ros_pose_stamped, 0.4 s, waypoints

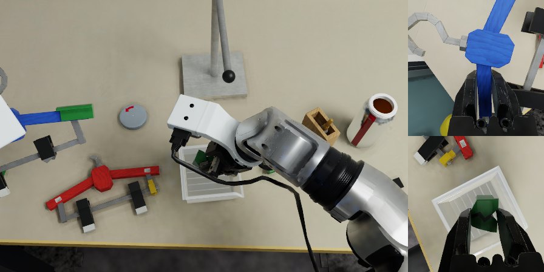R 335 -5 73, 18 48 -86, 94 -35 0, 27. L 308 273 210, 69 -11 -72, -64 -55 -53, 14. Camera 68 -2 670, 46 0 -89, 0 -100 0
right_pose: {position: {x: 0.3347, y: -0.0054, z: 0.0733}, orientation: {x: -0.791, y: -0.551, z: -0.217, w: 0.153}}
right_gripper: {position: 0.0267}
left_pose: {position: {x: 0.3076, y: 0.2726, z: 0.2104}, orientation: {x: -0.805, y: 0.458, z: -0.354, w: 0.130}}
left_gripper: {position: 0.0140}

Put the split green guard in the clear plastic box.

right_pose: {position: {x: 0.3345, y: -0.0051, z: 0.0734}, orientation: {x: -0.789, y: -0.553, z: -0.219, w: 0.151}}
right_gripper: {position: 0.0000}
left_pose: {position: {x: 0.3084, y: 0.2703, z: 0.2135}, orientation: {x: -0.804, y: 0.457, z: -0.361, w: 0.123}}
left_gripper: {position: 0.0000}
